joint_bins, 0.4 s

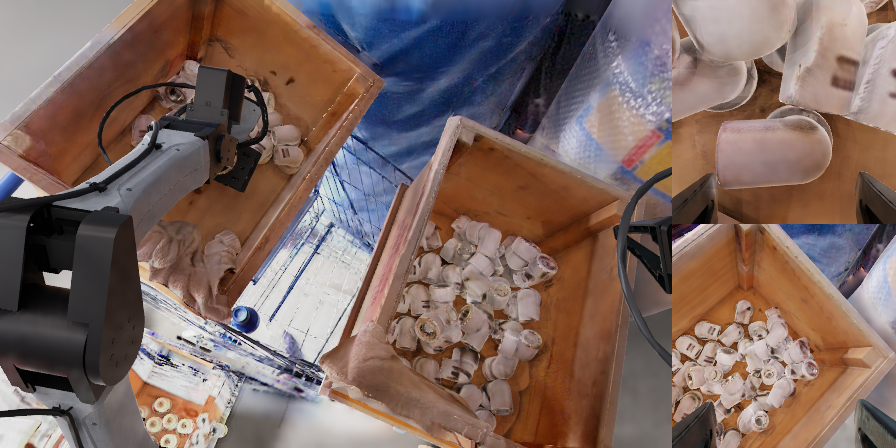R joints 54 85 95 -66 20 24, 254 -142 286, 58 23 -78, 40 -92 3, 69. L joints -10 117 81 -27 -15 17, 483 357 44, 48 18 -86, -31 -88 -36, 69. Camera 62 178 704, 42 -1 -91, -1 -100 1

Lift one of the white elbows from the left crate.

130 133 130 134 124 121 177 129 133 130 130 130 129 176
